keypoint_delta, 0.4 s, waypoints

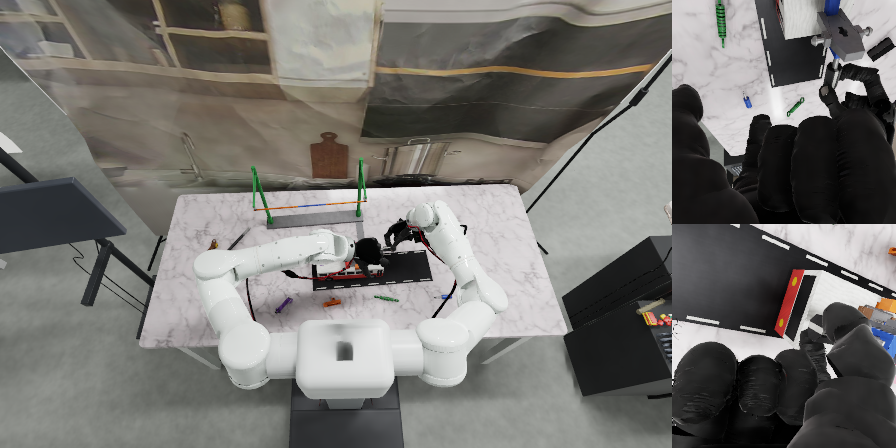R 175 1222 644, -56 54 -64, 4 -75 -66, 16, tips 7 -149 194, -5 -160 184, -12 -132 120, 20 -127 119, 24 -145 107. L 104 1151 528, 20 92 -34, 81 4 58, 48, tips -26 128 213, -16 181 199, -15 134 118, 3 130 110, 11 131 104. Camera 1382, -2 85 52, 100 2 0

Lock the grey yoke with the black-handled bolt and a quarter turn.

R500500500500488489499511510t500500500i500500500r500500500 L463521532561466533592479491t501500500i500499500r500500500
